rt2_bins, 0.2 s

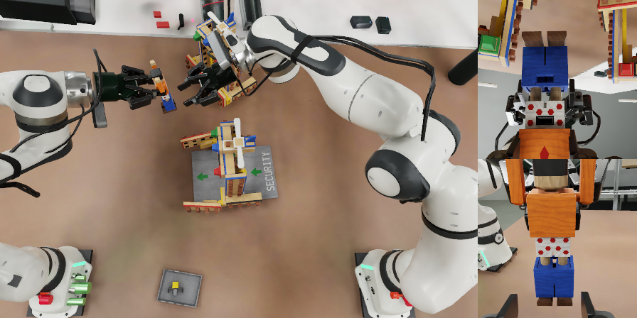R 490 130 326, -35 86 -37, 93 34 -10, 62. L 478 191 386, 29 -88 -37, 93 34 -9, 43. Camera -12 -4 1117, 35 -4 -93, 0 -100 4

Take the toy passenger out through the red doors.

0 122 145 121 128 128 128 80 128 128 128 128 128 128 247
